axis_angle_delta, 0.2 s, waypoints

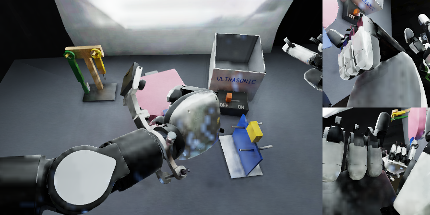R 451 -200 235, 54 45 -71, -25 -72 -65, 53, tips 37 112 71, 39 34 79, 25 72 4, 39 72 -9, 54 69 -26. L 405 34 139, 32 8 -95, 29 -96 1, 24, tips 30 -94 69, 31 -44 70, 17 -69 6, 32 -69 -7, 46 -70 -20. Camera 180 42 485, 59 3 -81, -1 -100 -5

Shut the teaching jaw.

right position: 0.0 0.0 0.0; rotation: 0.50 0.71 -0.49 0.9; gripper: 5.9; thumb: 0.0 -0.1 0.0; index: 0.0 0.1 0.0
left position: -0.8 -0.3 -1.9; rotation: 0.43 -0.29 -0.86 1.1; gripper: 0.0; thumb: 0.0 0.0 0.0; ring: 0.0 0.0 0.0
